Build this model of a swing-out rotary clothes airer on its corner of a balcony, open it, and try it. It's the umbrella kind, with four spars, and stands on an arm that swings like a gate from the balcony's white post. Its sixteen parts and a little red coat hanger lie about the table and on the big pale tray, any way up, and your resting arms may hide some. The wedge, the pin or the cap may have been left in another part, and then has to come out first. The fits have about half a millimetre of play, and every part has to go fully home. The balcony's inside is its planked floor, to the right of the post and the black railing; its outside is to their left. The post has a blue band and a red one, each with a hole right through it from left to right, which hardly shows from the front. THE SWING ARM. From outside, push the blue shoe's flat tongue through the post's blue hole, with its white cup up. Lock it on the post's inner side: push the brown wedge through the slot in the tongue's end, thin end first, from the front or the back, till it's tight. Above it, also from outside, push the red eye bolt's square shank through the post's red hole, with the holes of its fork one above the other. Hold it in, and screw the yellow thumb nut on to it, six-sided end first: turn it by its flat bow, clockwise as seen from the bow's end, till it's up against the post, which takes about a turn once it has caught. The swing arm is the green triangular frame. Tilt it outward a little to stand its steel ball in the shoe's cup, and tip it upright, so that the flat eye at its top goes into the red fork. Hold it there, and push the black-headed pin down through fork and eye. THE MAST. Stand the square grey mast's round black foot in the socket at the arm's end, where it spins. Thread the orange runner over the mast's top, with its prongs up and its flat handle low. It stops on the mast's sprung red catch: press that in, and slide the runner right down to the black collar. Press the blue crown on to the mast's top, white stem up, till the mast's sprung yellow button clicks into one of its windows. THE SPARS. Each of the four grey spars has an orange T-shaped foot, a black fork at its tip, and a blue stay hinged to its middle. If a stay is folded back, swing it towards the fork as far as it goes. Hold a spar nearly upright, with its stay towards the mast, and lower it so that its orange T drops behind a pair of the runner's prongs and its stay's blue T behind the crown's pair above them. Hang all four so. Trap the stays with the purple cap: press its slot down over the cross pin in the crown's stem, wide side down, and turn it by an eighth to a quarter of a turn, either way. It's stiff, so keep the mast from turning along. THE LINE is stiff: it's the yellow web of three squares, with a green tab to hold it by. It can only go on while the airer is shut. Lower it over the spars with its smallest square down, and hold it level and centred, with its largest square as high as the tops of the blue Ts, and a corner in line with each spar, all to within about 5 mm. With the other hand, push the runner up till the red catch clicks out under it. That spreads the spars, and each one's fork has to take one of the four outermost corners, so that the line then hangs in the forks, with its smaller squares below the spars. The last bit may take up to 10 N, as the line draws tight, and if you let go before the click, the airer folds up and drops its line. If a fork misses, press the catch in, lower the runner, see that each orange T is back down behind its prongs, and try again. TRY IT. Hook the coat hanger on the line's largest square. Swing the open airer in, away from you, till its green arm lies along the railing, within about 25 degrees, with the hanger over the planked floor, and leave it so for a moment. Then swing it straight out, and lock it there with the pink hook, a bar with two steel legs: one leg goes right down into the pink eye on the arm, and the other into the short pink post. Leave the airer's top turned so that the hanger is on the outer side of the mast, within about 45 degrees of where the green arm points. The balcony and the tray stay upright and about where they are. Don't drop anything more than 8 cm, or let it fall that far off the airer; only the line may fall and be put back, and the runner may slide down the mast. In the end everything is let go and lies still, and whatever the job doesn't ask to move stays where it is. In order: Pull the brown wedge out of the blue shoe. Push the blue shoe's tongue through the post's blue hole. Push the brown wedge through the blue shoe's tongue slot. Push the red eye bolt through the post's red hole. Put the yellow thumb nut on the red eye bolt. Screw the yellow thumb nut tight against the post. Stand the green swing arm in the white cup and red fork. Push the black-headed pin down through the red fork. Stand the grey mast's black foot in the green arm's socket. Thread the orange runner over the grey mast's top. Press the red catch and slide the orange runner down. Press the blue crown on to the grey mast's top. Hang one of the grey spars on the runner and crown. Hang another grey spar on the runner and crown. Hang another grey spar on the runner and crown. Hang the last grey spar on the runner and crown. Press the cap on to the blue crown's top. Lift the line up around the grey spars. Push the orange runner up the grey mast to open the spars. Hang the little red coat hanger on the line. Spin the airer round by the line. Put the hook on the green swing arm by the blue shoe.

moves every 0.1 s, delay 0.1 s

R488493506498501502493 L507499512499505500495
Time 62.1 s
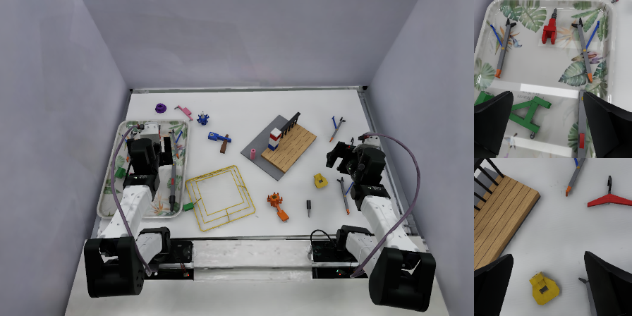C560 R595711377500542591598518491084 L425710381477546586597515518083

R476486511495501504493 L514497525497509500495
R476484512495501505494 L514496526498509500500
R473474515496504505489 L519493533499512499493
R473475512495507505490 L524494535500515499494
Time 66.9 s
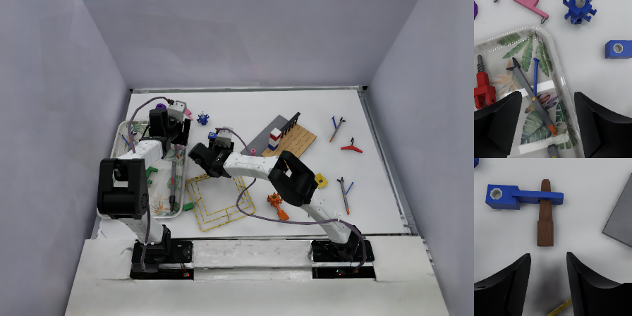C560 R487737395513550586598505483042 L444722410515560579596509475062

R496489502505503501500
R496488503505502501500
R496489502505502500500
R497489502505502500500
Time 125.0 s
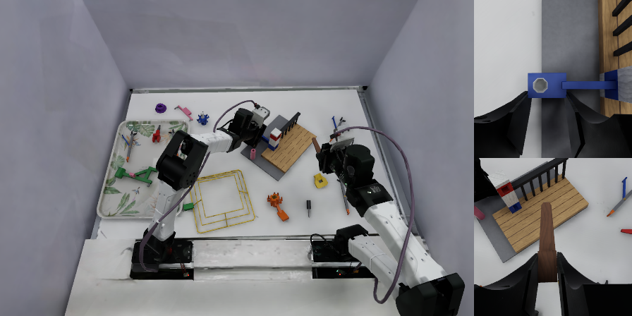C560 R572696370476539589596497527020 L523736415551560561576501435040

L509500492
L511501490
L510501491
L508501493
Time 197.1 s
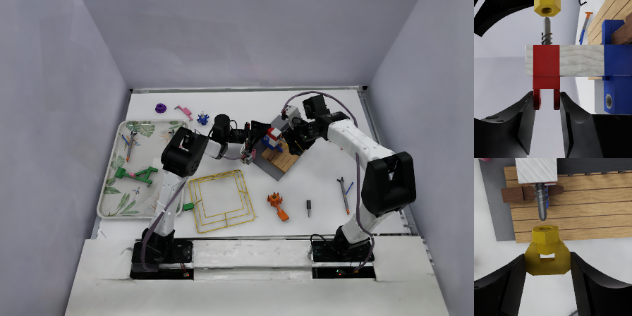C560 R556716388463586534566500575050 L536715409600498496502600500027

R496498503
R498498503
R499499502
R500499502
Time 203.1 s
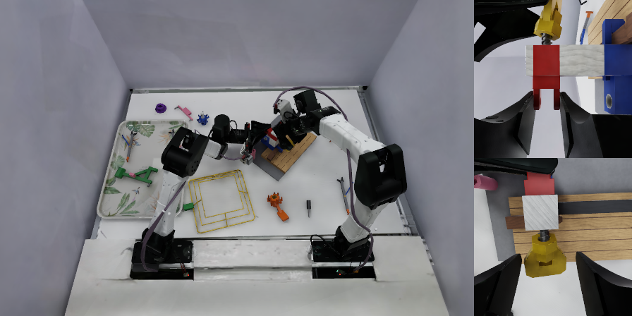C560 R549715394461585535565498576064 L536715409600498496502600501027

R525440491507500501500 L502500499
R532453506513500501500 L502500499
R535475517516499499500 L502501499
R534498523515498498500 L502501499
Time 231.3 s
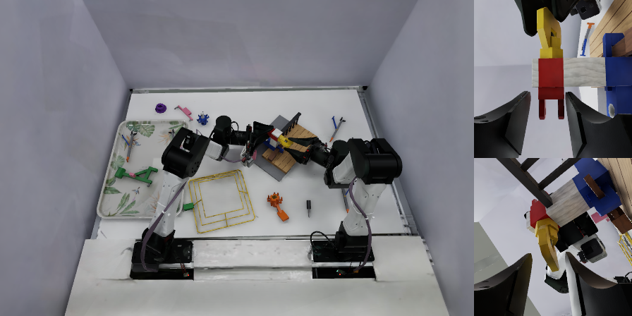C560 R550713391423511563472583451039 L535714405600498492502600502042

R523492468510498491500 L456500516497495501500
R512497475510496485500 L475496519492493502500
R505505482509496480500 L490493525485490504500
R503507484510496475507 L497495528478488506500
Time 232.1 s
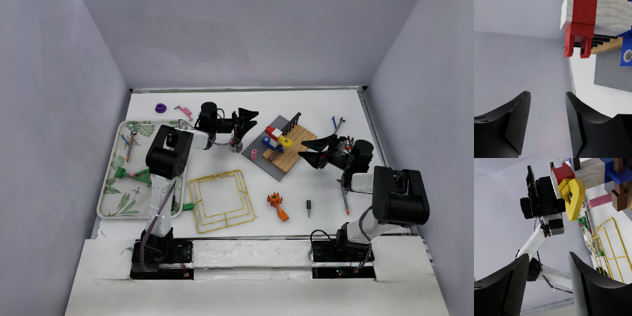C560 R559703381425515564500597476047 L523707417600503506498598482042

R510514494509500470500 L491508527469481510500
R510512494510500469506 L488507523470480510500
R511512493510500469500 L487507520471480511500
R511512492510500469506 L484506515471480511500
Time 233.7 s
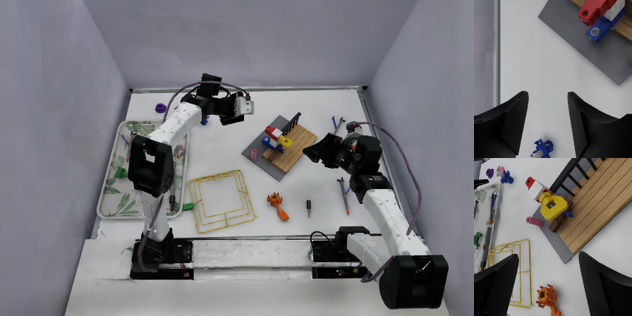C560 R565697373454538580581555520072 L505699414573559534505545411047

R516502496511500469500 L457497466479480517500
R515502498508501474500 L464499472483484515500
R514505499506501475505 L467503480486485513500
R514508499505501475500 L468508486487486512500
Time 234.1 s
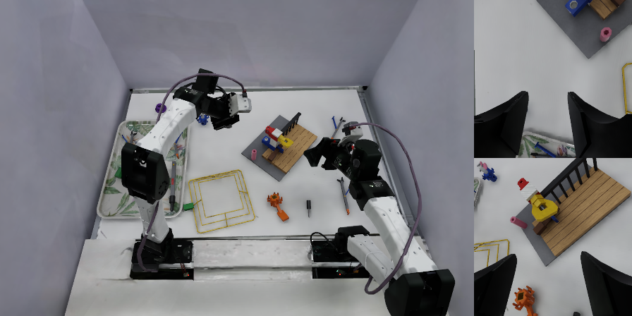C560 R567695371462537585590534526076 L496696404561572532514531406047

R513507499505501475506 L467511488487486512500
R513504498506501475500 L466509490488486512500
R513505498505501477500 L457510495488484513500
R513507499503501479500 L449513498488481514500
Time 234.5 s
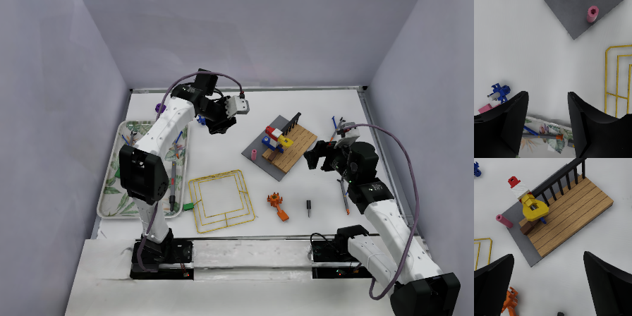C560 R568694371468537587594518528082 L490697399552581528520521404047

R513509500501501482500 L451513501489482513500
R512510500500501484500 L448518506490481513500
R510509499500500486500 L449521509490482512500
R508509499500500487500 L448526512490482512500
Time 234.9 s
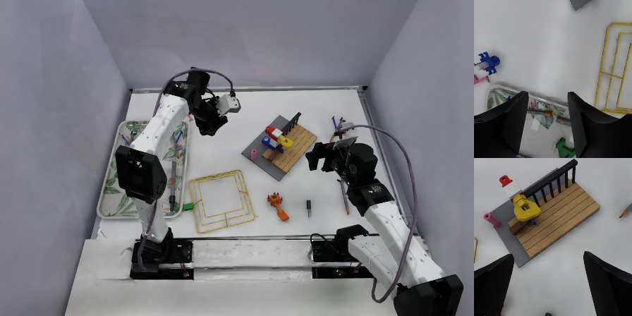C560 R570694371472536589596508527082 L478698397541587528531515406047

R507509499500500489500 L445530514490481512500
R506510499499500490500 L444533513489481512500
R506511499498500491500 L445533512489482512500
R506511499498500491500 L444532510489482511500
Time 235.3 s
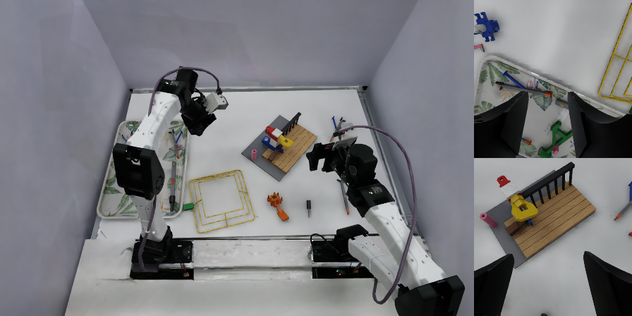C560 R570693371473535590596504527082 L465702399530591528544512411047

R505510499498500493500 L443532508489482511500
R504509498498500495500 L444531506489482511500
R503507498498500497500 L443530503488482511500
R501506499 L443530501488482511500
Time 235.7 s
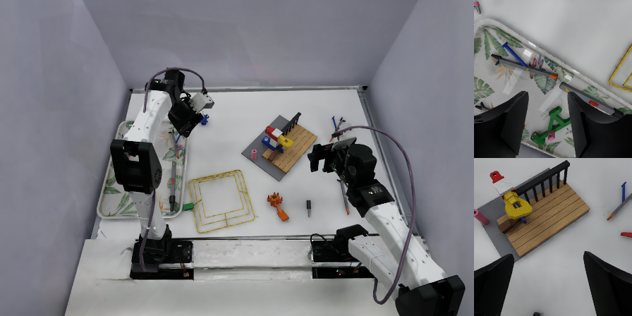C560 R572694371476537590596498527082 L451708401520595525557509418047

R500505499 L443529498488482511500
R499503499 L442529495488482511500
R499503500 L442528493487482510500
R499502500 L443529491487482510500
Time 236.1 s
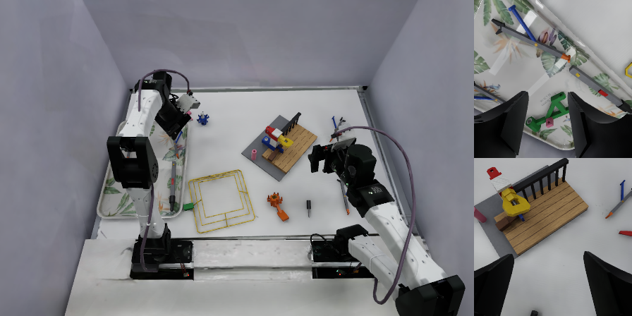C560 R572695370476538589596497527082 L437712400510597520568508427047

L443529489486482510500
L444528486486483510500
L445527484486483510500
L445526481486483509500
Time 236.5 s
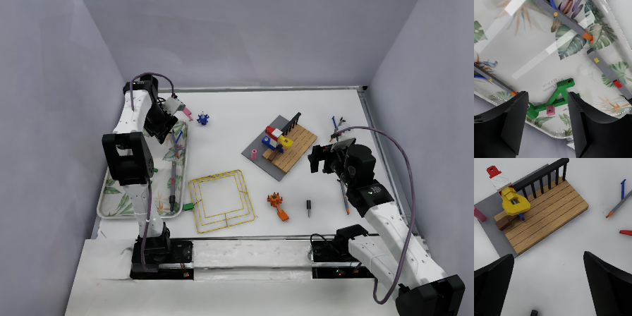C560 R572695370476538589596497527082 L424717397502599513578506438047

L445526479485483509500
L445525478485484509500
L446525475484484509500
L448525472484484508500
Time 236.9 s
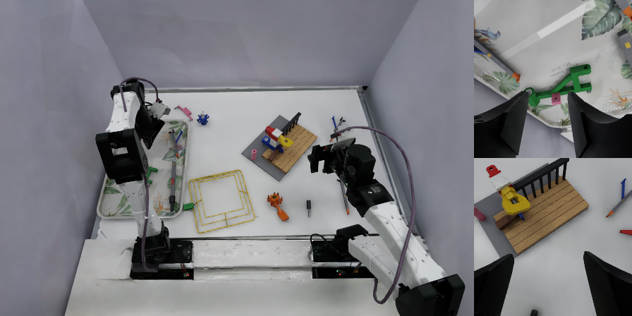C560 R572695370476539589596497527082 L410721393496600505586506450047

L451523471484485508500
L461519476486488507500
L467517478487490506500
L471516479488491505500
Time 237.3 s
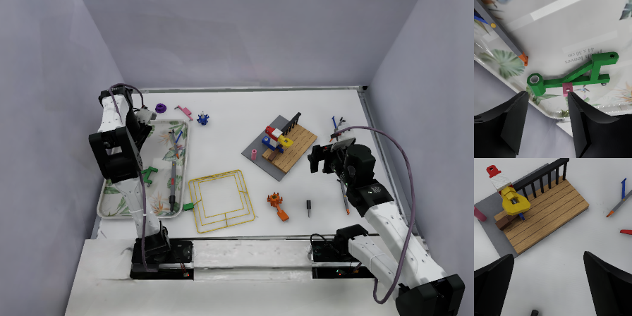C560 R572695370476539589596497527082 L399724387491600497592507461047

L472516479488492505500
L474516479488492504500
L475516480489493504500
L478515482489494504500
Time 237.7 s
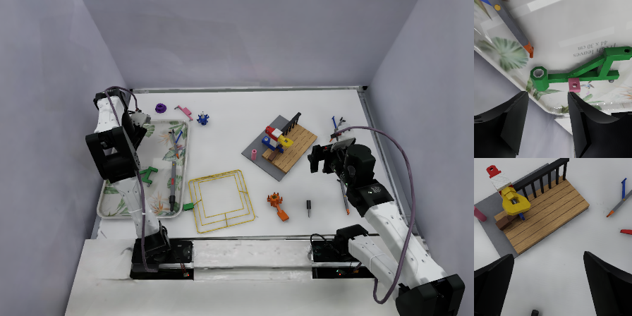C560 R572695370476539589596497527082 L394726384490599492594507466047

L480514484490494504500
L481515484490494503500
L481515483489494503500
L481514483490495503500
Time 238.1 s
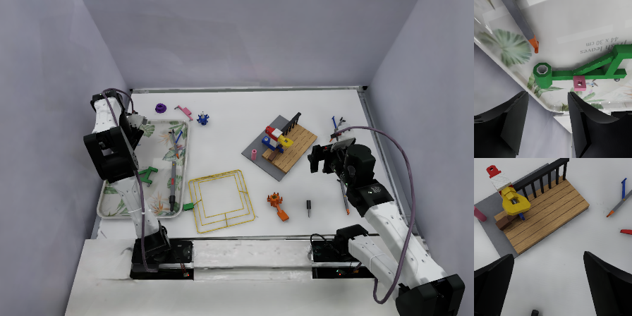C560 R572695370476539589596497527082 L392726382489599490595508469047

L484513485490496503500
L487512487491497502500
L489512488491497502500
L489512488491497502500
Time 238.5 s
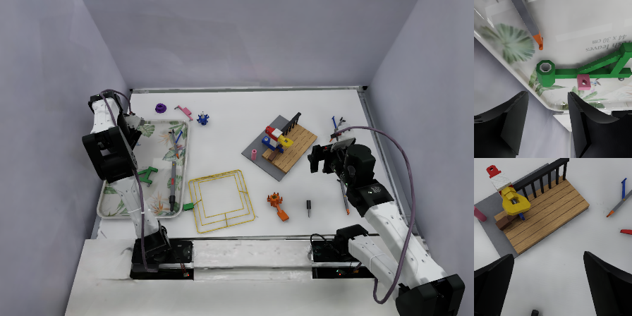C560 R572695370476539589596497527082 L390727381488599489595508471047

L489512488491497502500
L490511489492498501500
L494506491495499501500
L497500496
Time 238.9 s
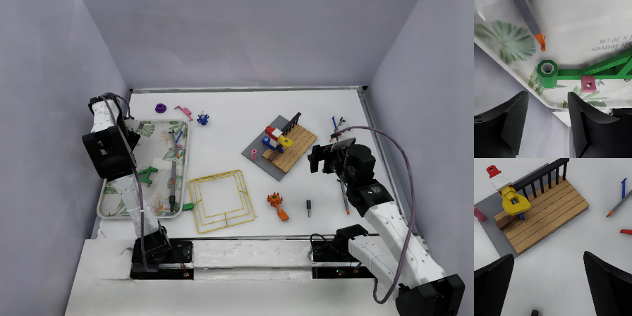C560 R572695370476539589596497527082 L388730379488598482596507472047

L500497500
L501497501
L501498501
L501498501
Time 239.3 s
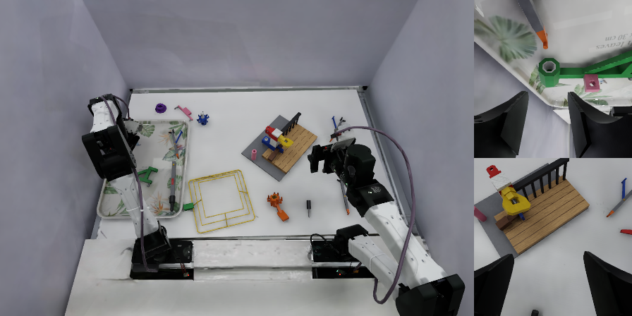C560 R572695370476539589596497527082 L387730378487597480596507473047

L501498501
L501498501
L501498501
L501498501
L500498501
L500498501
L500508499500500500500
L499515498
L499521497499501501500
L498521499
L497515502
L495514503
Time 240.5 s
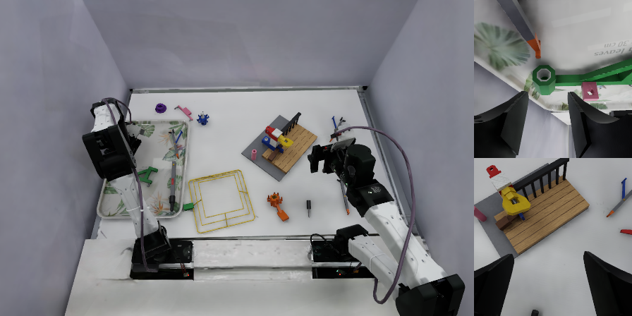C560 R572695370476539589596497527082 L388735376488597479596506472047

L495513502
L496515500
L496516499
L496516499
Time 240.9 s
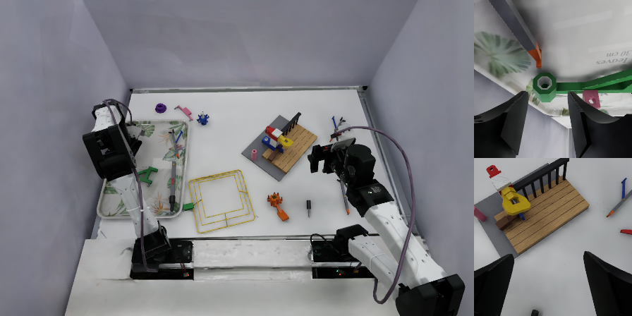C560 R572695370476539589596497527082 L388737376487597480596507472047

L495516499
L495514499
L495511499
L495509499
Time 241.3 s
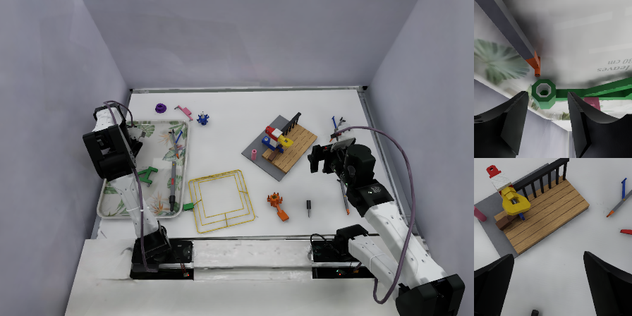C560 R572695370476539589596497527082 L388739376487597480596507473047

L496509499
L496509498
L497509498
L497508498
L498508498
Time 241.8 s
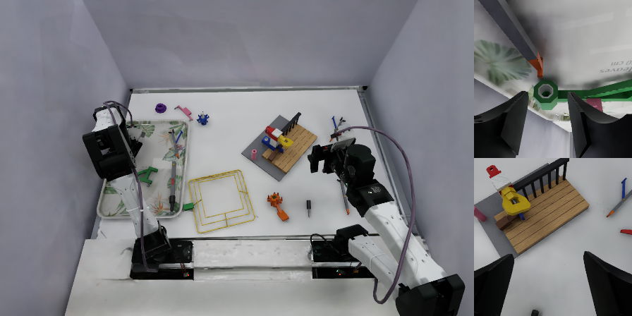C560 R572695370476539589596497527082 L387740376486597481596508472047

L499507498
L500506498
L501504499
hold
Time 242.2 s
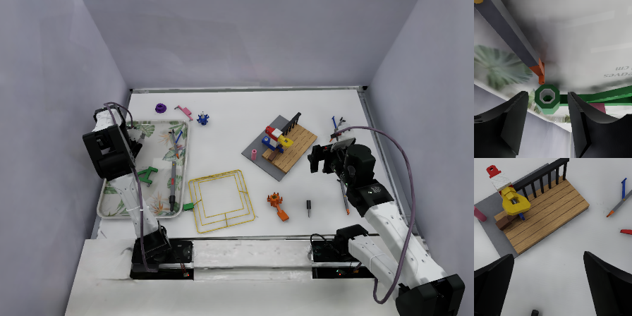C560 R572695370476539589596497527082 L386741376486597480596508472047

hold
hold
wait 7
L501499500500500501460
L501499500500500501460
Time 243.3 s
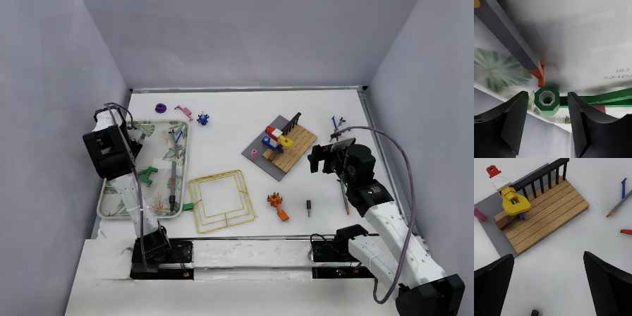C560 R572695370476539589596497527082 L386742376486597480596508472041

L500499500500500500464
L499499500500499500473
L500499500500499500473
L501499500500500500473
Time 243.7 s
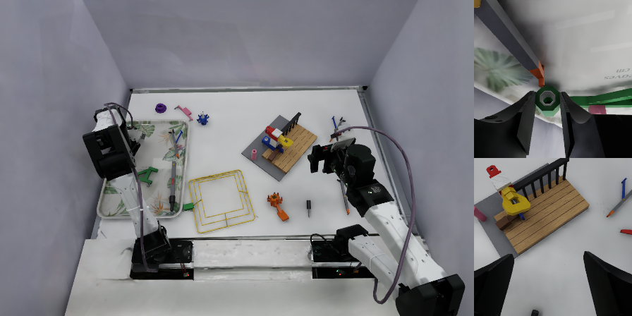C560 R572695370476539589596497527082 L386742376486597480596508472028

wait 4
L500481502501500501490
L501464505503500501490
L508450516507500505490
L515442524511500509490
L525446529514500511490
L531450533516500512490
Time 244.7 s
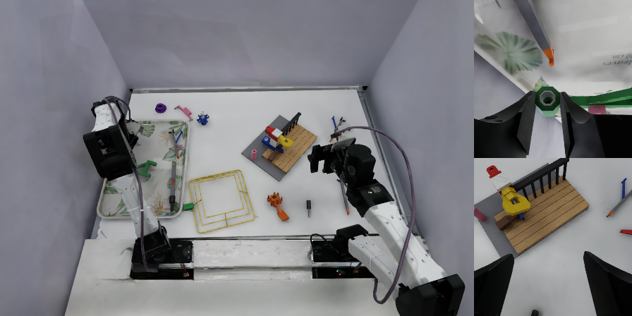C560 R572695370476539589596497527082 L387733381482597484595513472028

L529460530516499511490
L530461533519497511490
L532458538523496512490
L537451543527496512490
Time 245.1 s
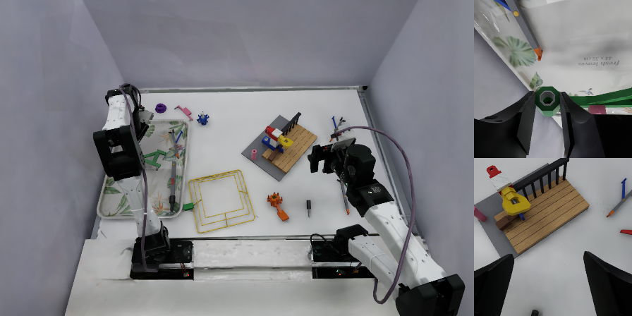C560 R572695370476539589596497527082 L397724389473596495593525473028

L542445548531496511490
L544442546533495509490
L544442543534494507490
L545442538535494504490
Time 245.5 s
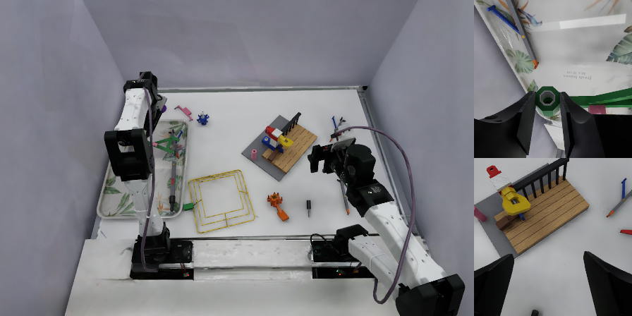C560 R572695370476539589596497527082 L411714401464592514590538479028

L547440535535494502490
L545447533534494499490
L543453531533494498490
L538462529531495497490
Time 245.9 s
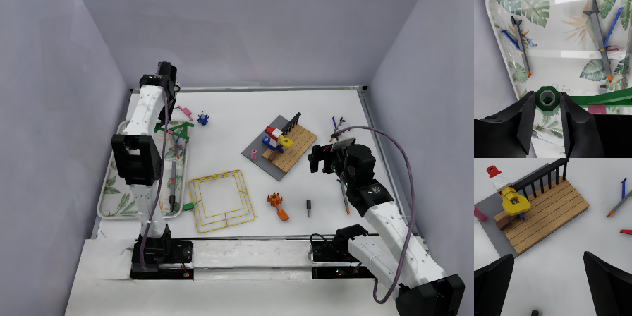C560 R572695370476538589596497527082 L426703409462586534590543491028

L537474530529495496490
L539485530527495496490
L540491532527496495490
L542496531527496494490
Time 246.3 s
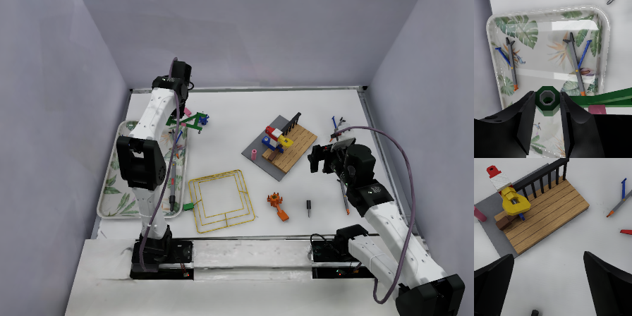C560 R572695370476538589596497527082 L438701415463579549591542500028

L542499531528496493490
L540497530528496492490
L542494528530496490490
L543492526531496489490
